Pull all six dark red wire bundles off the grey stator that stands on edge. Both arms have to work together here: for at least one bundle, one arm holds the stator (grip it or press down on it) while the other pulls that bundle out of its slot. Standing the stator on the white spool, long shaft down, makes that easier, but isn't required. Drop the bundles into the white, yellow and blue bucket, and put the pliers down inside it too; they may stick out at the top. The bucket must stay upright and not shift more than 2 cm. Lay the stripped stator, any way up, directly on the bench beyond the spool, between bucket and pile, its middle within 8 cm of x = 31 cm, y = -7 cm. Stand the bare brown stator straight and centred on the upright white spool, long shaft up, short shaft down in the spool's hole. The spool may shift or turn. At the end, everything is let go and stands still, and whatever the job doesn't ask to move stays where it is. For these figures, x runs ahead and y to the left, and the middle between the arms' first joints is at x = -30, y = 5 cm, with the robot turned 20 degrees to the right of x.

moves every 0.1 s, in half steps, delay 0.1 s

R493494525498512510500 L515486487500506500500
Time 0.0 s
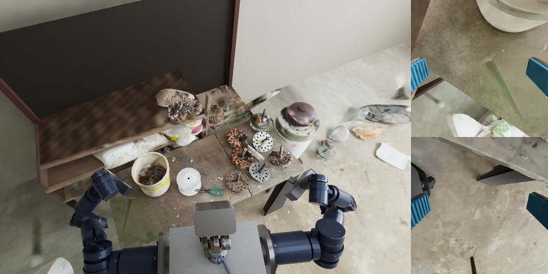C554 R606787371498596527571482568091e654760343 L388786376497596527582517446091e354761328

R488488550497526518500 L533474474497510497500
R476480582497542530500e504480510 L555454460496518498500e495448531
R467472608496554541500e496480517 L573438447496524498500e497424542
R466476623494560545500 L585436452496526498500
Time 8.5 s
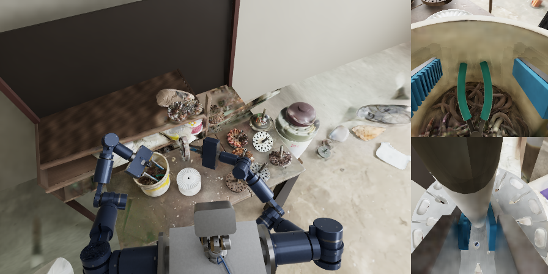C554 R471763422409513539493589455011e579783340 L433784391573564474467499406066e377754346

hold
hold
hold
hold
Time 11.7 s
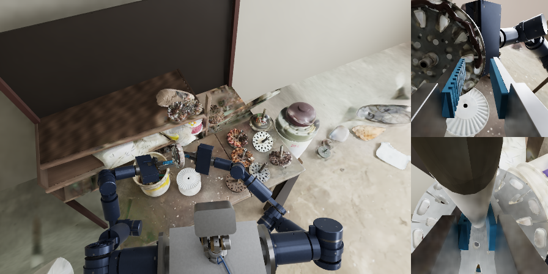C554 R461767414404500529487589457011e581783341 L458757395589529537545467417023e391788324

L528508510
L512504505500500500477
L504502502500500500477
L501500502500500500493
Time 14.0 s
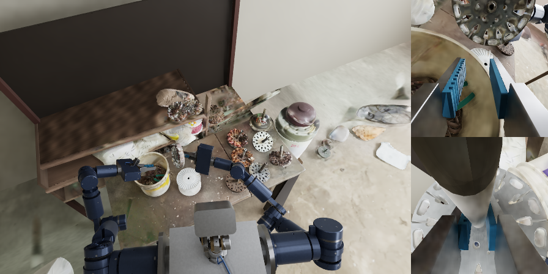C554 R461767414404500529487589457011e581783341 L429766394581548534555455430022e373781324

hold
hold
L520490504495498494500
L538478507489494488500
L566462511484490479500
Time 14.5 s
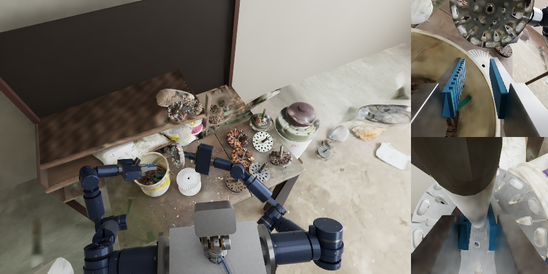C554 R461767414404500529487589457011e581783341 L432764394583545533555449433022e377781325

L587452514481488472500
L594448516481488469500
L598448518479488467500
L578474519486492481500
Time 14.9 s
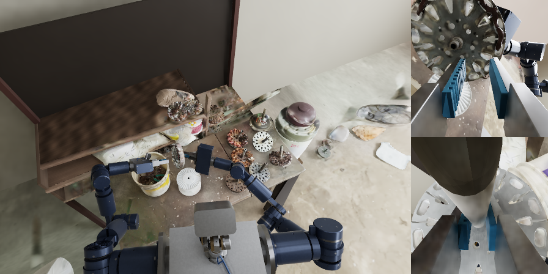C554 R461767414404500529487589457011e581783341 L452753398588531536547428448022e389783329

L561496518496498493500
L540504513
L524506509
L511504504500500500478
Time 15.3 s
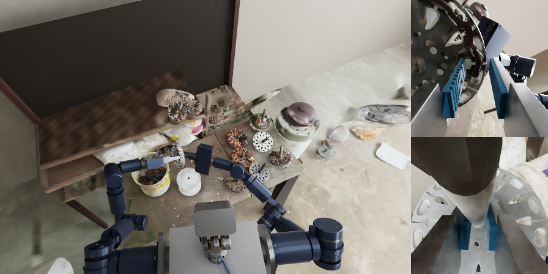C554 R461767414404500529487589457011e581783341 L462752401589529536545426450022e397784330

L504500502500500500478
L501500502500500500493
L500500500500500500494
L500500500500500500494
hold
L479494492
L459488483
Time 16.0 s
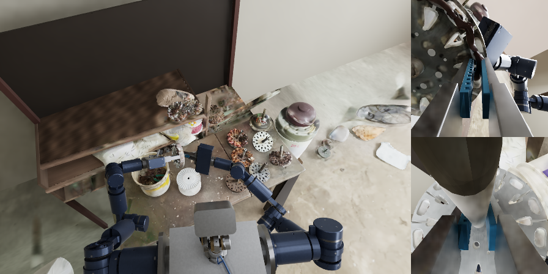C554 R461767414404500529487589457011e581783341 L461752400589529536544426450007e395784330

L428502478509506513494
L402518477517510525494
L391532479522512531494
L388542481526516536494
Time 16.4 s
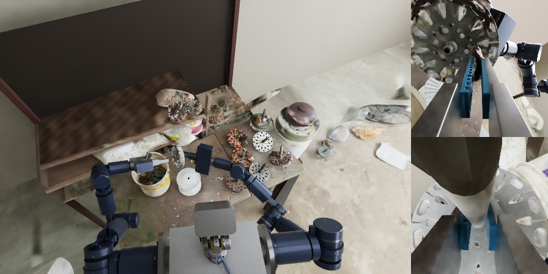C554 R461767414404500529487589457011e581783341 L442756395586538534551440438007e384781329

L414534487519512528494
L448520492512506516493
L475510496505502509515
L493502498501500502515
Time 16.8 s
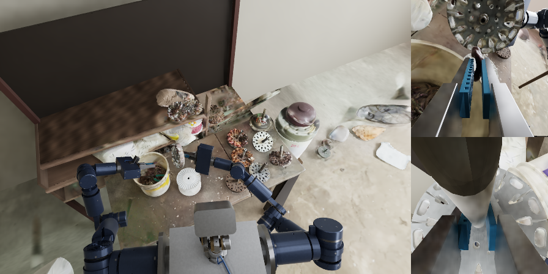C554 R461767414404500529487589457011e581783341 L429761394581547534555455430015e374778327

L498500501500500500506
hold
hold
hold
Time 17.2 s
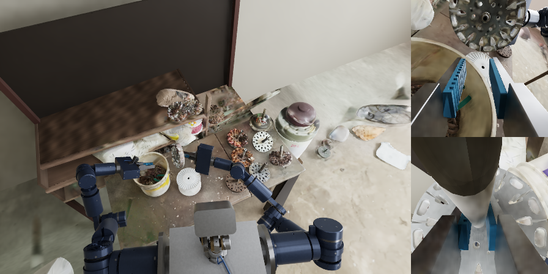C554 R461767414404500529487589457011e581783341 L429761394581547533555455430022e373778327

hold
hold
hold
hold
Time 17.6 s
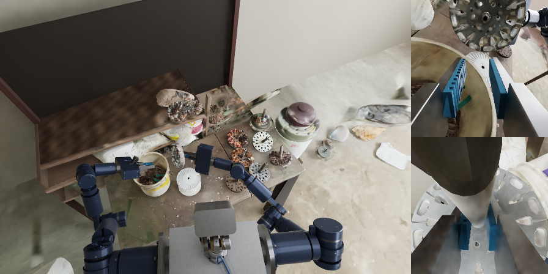C554 R461767414404500529487589457011e581783341 L429761394581547534555455430022e375778328

L524488509481492487500
L547474520463482474500
L577458536442472458500
L598446545424466447500
L587454538438472453500
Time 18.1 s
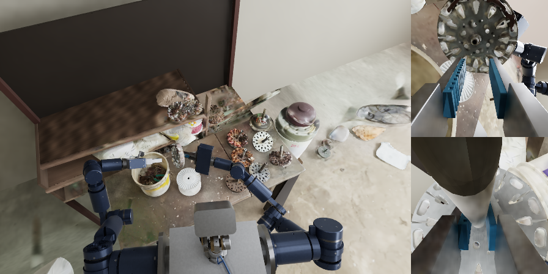C554 R461767414404500529487589457011e581783341 L443753401587537533546416470022e384778332

L569466530449476463500
L556484525472486480500
L550500520495496494500
L539506514
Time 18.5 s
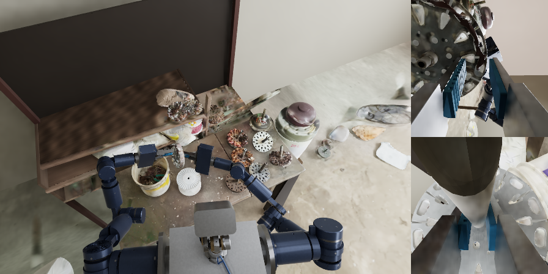C554 R461767414404500529487589457011e581783341 L456748406589529535533406495022e395778335

L528508510
L514504507500500500478
L503500500500500500478
L500500500500500500493
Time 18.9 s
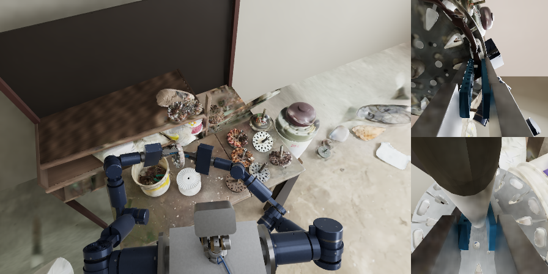C554 R461767414404500529487589457011e581783341 L460750408589529535532405496007e398779335

L500500500500500500494
L500500500500500500494
hold
L482494492
L463488485
L460490485498500501494
L460496485494498502494
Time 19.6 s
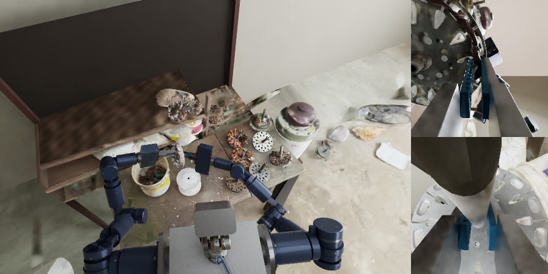C554 R461767414404500529487589457011e581783341 L454748405589529535532405496007e395778335

L457510482475486508494
L454522481458476516494
L441532475443470523494
L427540468433464527494
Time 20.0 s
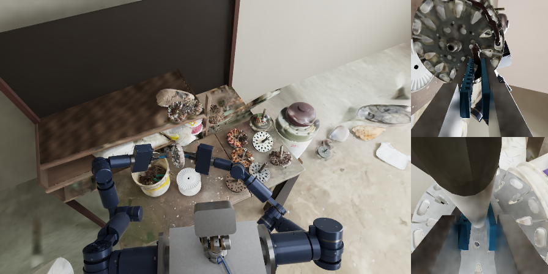C554 R461767414404500529487589457011e581783341 L444753401579549537539414532007e389773338

L427538468436464527494
L433536469439466527494
L450526477455476518494e455452515
L470514487472486511494e450464504
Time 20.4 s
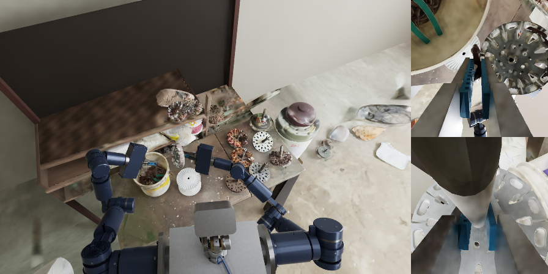C554 R461767414404500529487589457011e581783341 L430760394560576526539444573007e382763343

L482506495487492506516
L493502498497500503516
L500502500500500500506
Le483496496
